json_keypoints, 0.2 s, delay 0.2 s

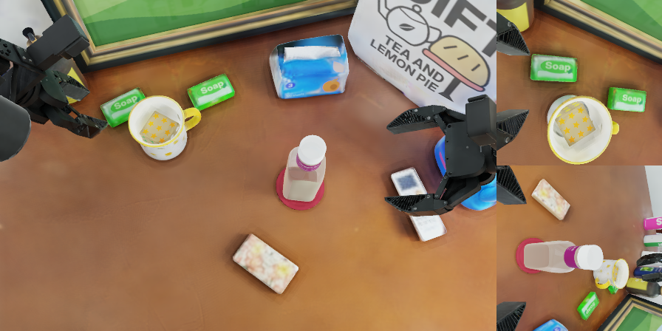R 387 -190 178, 13 75 -65, 99 -17 0, 108. L 534 269 103, 18 -33 -93, -88 -48 1, 68. Camera 158 19 878, 32 -2 -95, -6 -100 0
{"right": {"points": [371.2, -280.6, 255.6, 324.2, -179.3, 177.9, 450.3, -201.4, 178.3]}, "left": {"points": [512.1, 308.8, 214.4, 495.0, 247.4, 103.6, 572.2, 290.1, 103.1]}}

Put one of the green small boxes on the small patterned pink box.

{"right": {"points": [371.2, -280.6, 256.3, 324.8, -179.4, 178.4, 450.5, -201.6, 179.2]}, "left": {"points": [565.3, 286.2, 198.2, 536.4, 243.1, 82.3, 614.9, 270.5, 82.3]}}
